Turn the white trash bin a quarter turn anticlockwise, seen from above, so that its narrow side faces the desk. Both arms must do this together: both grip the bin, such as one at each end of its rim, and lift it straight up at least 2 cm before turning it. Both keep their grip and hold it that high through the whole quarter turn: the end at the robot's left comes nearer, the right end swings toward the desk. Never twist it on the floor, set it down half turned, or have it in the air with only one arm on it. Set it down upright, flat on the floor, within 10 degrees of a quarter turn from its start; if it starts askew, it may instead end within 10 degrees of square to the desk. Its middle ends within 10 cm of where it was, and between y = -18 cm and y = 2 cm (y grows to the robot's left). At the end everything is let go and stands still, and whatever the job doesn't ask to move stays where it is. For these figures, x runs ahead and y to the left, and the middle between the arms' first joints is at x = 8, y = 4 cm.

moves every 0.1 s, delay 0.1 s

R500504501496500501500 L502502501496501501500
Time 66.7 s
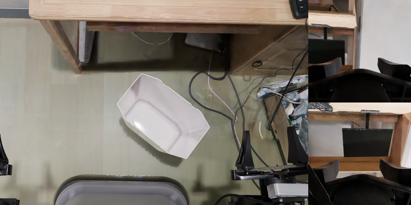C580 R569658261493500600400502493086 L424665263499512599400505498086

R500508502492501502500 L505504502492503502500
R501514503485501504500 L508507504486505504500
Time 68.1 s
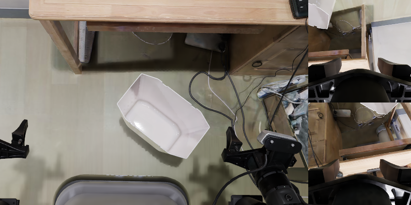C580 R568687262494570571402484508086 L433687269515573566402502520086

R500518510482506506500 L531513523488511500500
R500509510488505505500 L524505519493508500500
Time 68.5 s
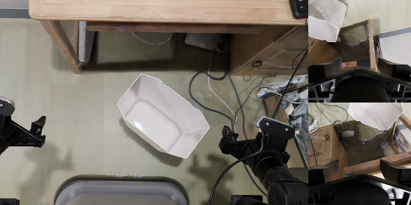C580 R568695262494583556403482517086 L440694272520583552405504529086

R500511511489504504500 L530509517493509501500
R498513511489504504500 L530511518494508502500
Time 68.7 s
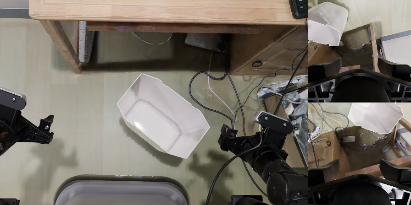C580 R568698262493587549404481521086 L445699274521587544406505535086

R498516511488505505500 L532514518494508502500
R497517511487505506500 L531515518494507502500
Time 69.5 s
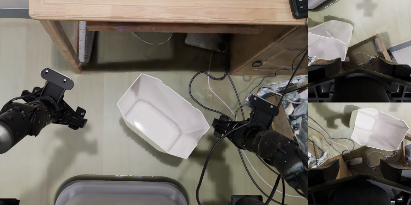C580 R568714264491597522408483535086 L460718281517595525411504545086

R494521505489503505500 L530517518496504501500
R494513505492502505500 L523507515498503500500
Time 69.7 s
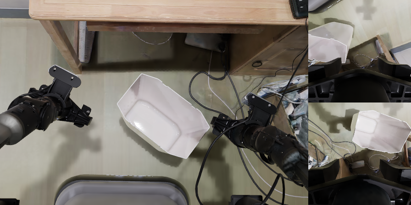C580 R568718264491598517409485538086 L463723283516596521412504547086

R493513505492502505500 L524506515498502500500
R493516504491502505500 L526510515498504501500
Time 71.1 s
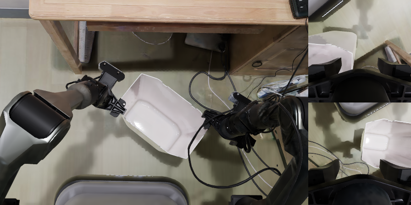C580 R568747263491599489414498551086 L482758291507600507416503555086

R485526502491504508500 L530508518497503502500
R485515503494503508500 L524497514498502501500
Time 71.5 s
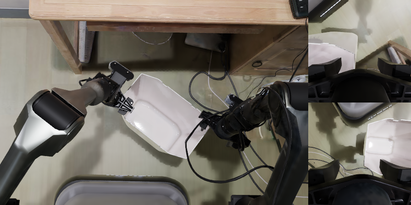C580 R568756262490598481416502554086 L488769294505600504418502557086

R481524502493504509500 L528498520498503502500
R481517503495504509500 L524492517498503502500
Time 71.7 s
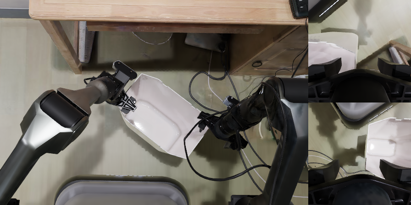C580 R568760261490597479417503556086 L489772295505600503418502558086

R480512504496504509500 L522485516499503501500
R480508504496503510500 L520480516
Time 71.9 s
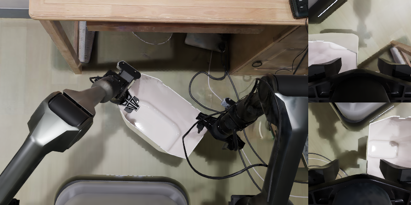C580 R568767260489596476418505557086 L492778296503600500419502559086

R480506506497503510500 L519476517500502500500
R480503506497502510500 L518474516
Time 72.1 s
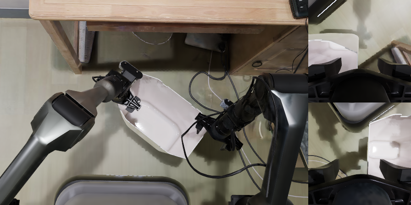C580 R568770260489596474419507559086 L493781297502600500420502560086

R479500506497502510500 L517472515499502500500
R479498506498503510500 L517471515
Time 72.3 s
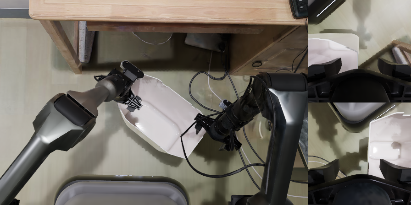C580 R568772260489596473419507559086 L494782298502600499420502560086

R478497505498503511500 L517470515
R478497505498502511500 L517470515
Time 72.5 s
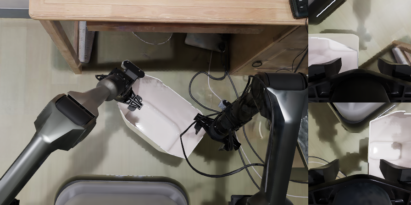C580 R567774259489596473420508559086 L494783298501600498420502560086

R478497506498502511500 L517470515500502500500
R479494507498502511500 L516468514
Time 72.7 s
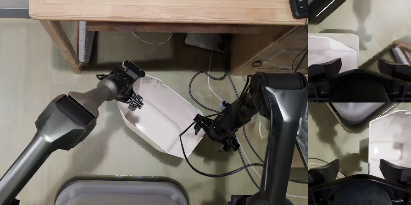C580 R567775259489595472421508560086 L495784298501600498420502560086

R479491507498502511500 L515465513
R479489507499501511500 L514464513
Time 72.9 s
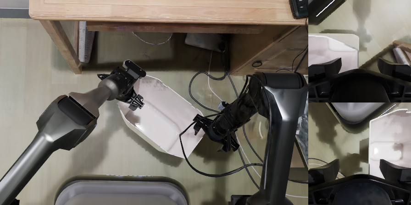C580 R567776259489595472421508560086 L495785299501600498420502560086

R479488507499501511500 L514463513
R479488507499501511500 L514463513
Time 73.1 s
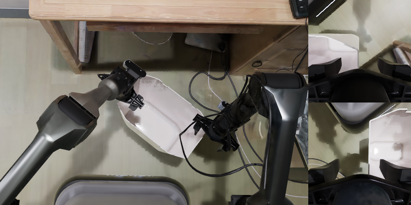C580 R567776259488595472421508560086 L495785299500600497420502561086

R479489508499501511500 L514464513
R481489507499502510500 L513466512
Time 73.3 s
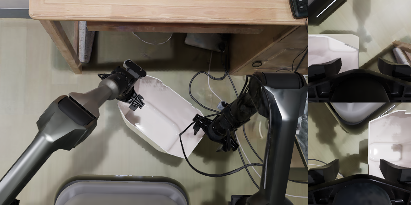C580 R566776259487595472421507560086 L496784299500600497421502561086

R484490504499501508500 L510472510
R488493501498501506500 L506482506
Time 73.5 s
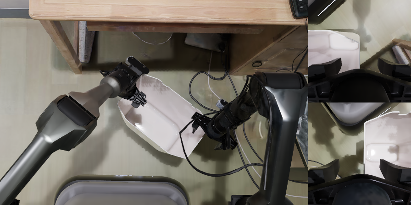C580 R565775261484595472421504561086 L498780301501600498421502561086

R492495499498501505500 L502492502
R495497499499500503500 L500498500
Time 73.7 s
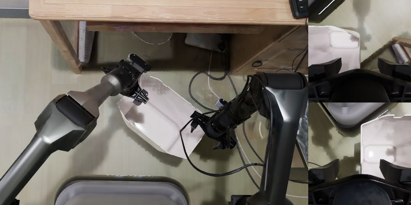C580 R563774261481594472421502561086 L499777302501600498421502561086

R498498498
R499499499
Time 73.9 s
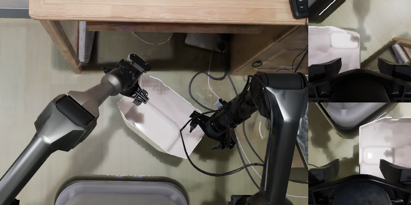C580 R562774261479594471421501561086 L499777302501600498421502561086

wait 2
R498510497500501500490 L501510500501500500490
R495520494500501500490 L501520500501500500490
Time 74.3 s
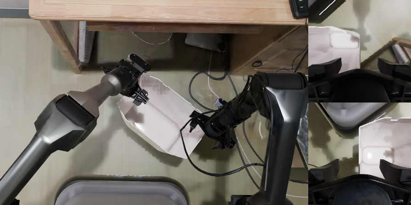C580 R562774261479594471421501561083 L499777302501600498421502562083

R494527491499500500480 L501527500500500500480
R495528489499499499484 L498531497499499500484
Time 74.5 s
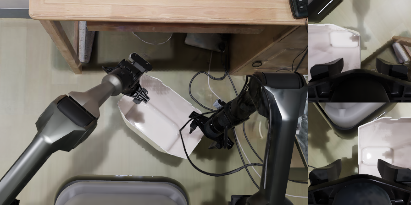C580 R561777261478593472422500562072 L500779303501600499422502562072

R497523491499499498478 L497527497499499500478
R498519492500498498484 L497522497499499500484
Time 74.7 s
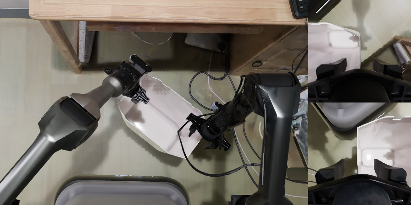C580 R560780260477593471422500562061 L500782303501600499422502562061

R501513495500499498460 L498514498499499500460
R503508495500498498460 L498509498499499500460
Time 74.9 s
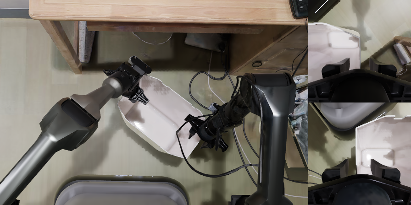C580 R559783259477593472422500563039 L499786302501600499422502562039

R504505496500498498469 L497506497499499501469
R503505496499498498489 L497506497499499501489
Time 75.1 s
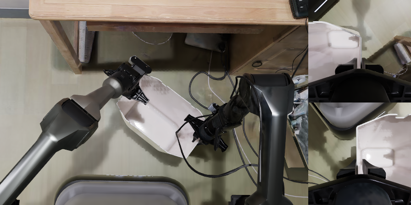C580 R559784259478593472422500562007 L499786303501600499422502562007

R500503497 L498506496
R500503497 L498506495
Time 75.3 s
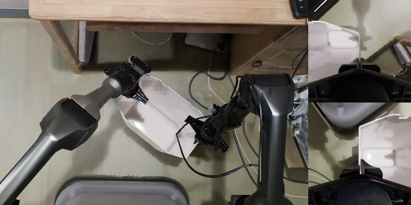C580 R560784258478593472421500561004 L499786303501600499421501562003

R501503497 L498506495
R500494499 L500496498
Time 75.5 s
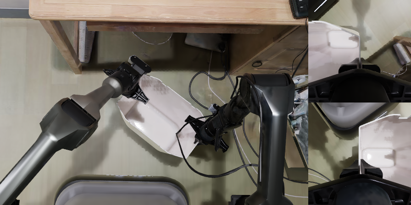C580 R560784258478593472421500561004 L499786303501600499421501562003

R500485501 L501487500
R500469500 L501471499
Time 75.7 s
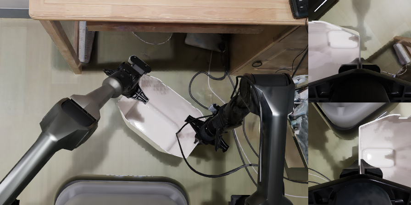C580 R560784258478593471421501561004 L499786303501600499421501561003

R500455500 L501455499
R500463500 L503459502
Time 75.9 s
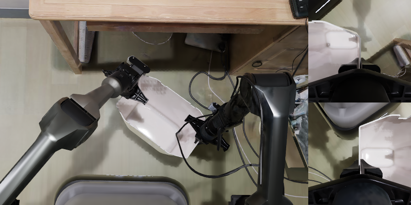C580 R559779258479593470420501559003 L498784301500600497420502560003

R500478502 L506469506502503499498
R500490503 L506479507502502499498
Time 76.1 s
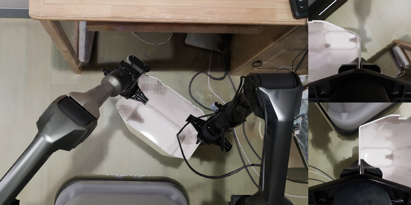C580 R559774258480593470420501559003 L498780301500600497420502559003

R499493502 L505483505
R499493502 L506484505502502499498
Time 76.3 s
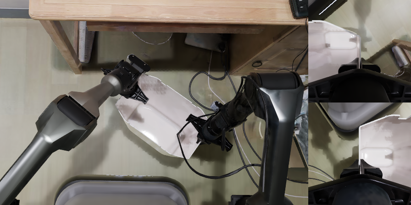C580 R559774258480593470419501559003 L498779301500600497420502559003

R499493502 L506484505502503499498
R500495502 L506486506
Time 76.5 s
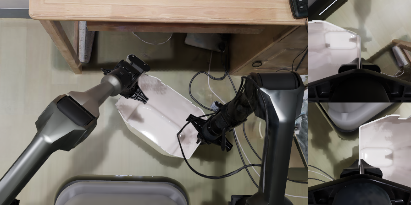C580 R559773258480593470419501559003 L498778301500600497420502559003

R500497502 L505489505
L505492504
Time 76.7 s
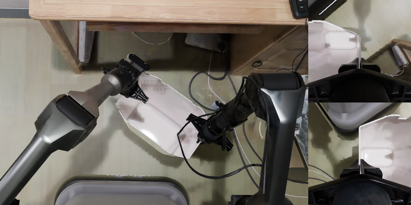C580 R559772259480593471420501559003 L498777302500600497420502560003

L505494502
L505495502
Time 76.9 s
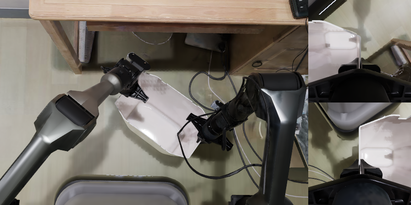C580 R559772259479593471420501560003 L498776302500600497420501560003

L505496501
L505497501
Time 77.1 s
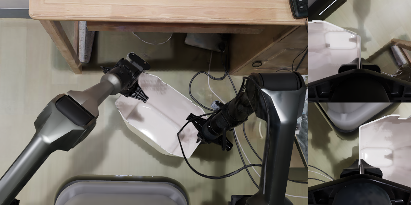C580 R559772259479593471420501560003 L498776302500600497420501560003

L504497502
L504497502
L504498501
L503498501
L503499501
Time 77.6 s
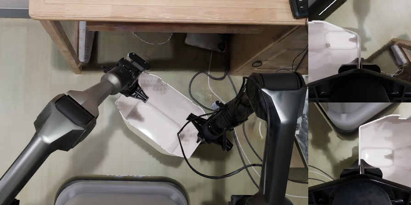C580 R559771259479593471420501560003 L498776302500600498420501560003

L503499501
L502500500
L502500500
L502500500
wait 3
R503501503501498500498 L499500496500497500498
R505501506501494500498 L496500493500494500498
R509501511500489500498 L492501485500488501498
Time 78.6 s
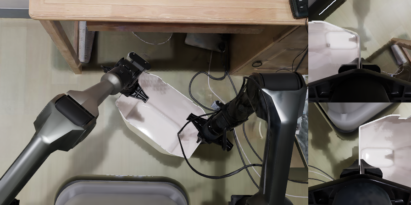C580 R559771259479593470420501560003 L498775302500600498420501560003

R512501516500484499498 L488502480499483501498
R513500522501480500498 L487502475499479501498
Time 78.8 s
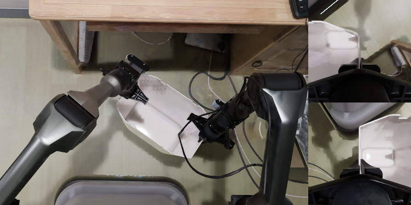C580 R561772260481593469416501555003 L497775300500600498417501555003

R513500525501477500498 L486502472500477501498
R511499526500476500498 L487502469500475501498
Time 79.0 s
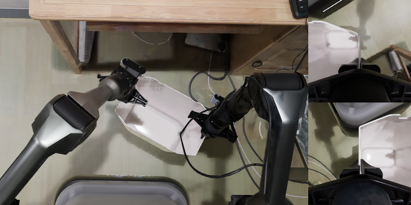C580 R563772262484593468412501548004 L496775297500600499413501549003

R509499528500475500497 L488503468500475501498
R507499528500475500497 L490503467499475501498
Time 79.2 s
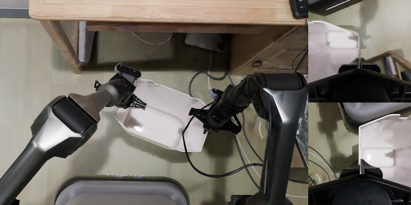C580 R566772268489593466406500533004 L494774291500600499406500533003

R504499528500476500497 L490504467499475502498
R501499528499476500497 L492505467499475502498
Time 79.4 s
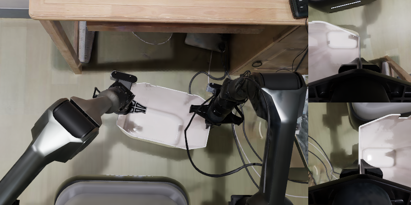C580 R567772272493593465402500520004 L494773286500600500402500521003

R499498529500476500497 L493505466499475502498
R497497530500475500497 L494506466499475502498
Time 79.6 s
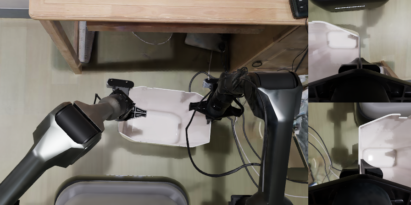C580 R568773275496593464401500511004 L493773282499600499401499511003

R495496531500475500497 L496506467499475502498
R492496531500475499497 L498506467499474502498
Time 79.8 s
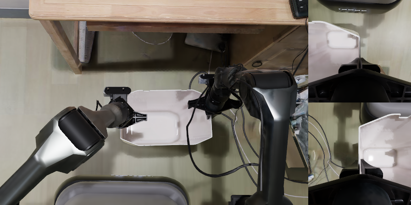C580 R568773281501593464400499494004 L493773275498600499400498495003

R490495530500475499497 L499506468499475502498
R488494530500475499497 L501506468499475502498
